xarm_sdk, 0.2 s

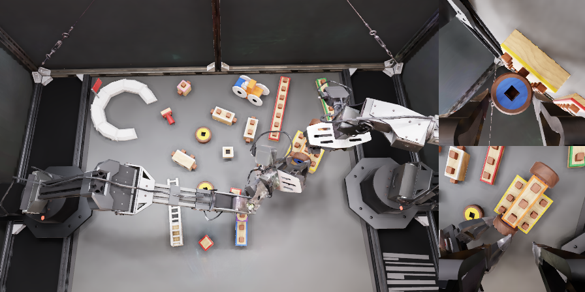R 90 -257 162, 7 13 -99, 9 -99 -13, 51. L 83 -222 74, 63 -71 -32, 39 64 -67, 51. Camera -146 0 925, 31 0 -95, -3 -100 -1
right.set_servo_cartesian([89.9, -256.8, 161.9, -172.8, -4.6, 4.8])
right.set_gripper_position(765)
left.set_servo_cartesian([83.2, -222.3, 74.2, -115.6, 42.5, -156.6])
left.set_gripper_position(768)

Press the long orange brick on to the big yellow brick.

right.set_servo_cartesian([103.9, -258.3, 152.1, -173.9, -3.1, -5.7])
right.set_gripper_position(778)
left.set_servo_cartesian([80.3, -223.2, 76.4, -115.7, 42.3, -156.6])
left.set_gripper_position(156)
